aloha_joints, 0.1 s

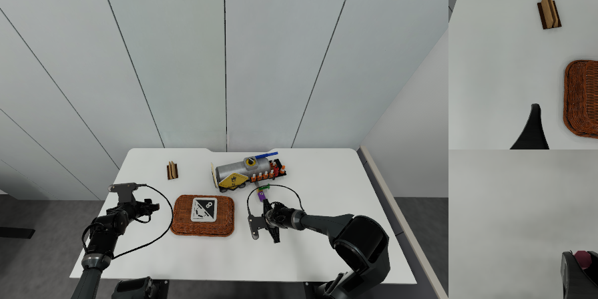R joints 40 99 -43 -27 24 -41, 254 -136 82, 24 4 -97, 95 21 24, 12. L joints 8 53 -36 -3 37 2, 257 343 256, 61 7 -79, 12 -99 0, 60. Camera -60 24 955, 63 2 -77, 1 -100 -2
[0.148, 0.930, -0.635, -0.059, 0.638, 0.042, 0.60, 0.704, 1.731, -0.742, -0.463, 0.420, -0.716, 0.12]

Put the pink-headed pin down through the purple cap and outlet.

[0.148, 0.930, -0.635, -0.059, 0.638, 0.042, 0.61, 0.591, 1.690, -0.749, -0.066, 0.233, -0.799, 0.00]
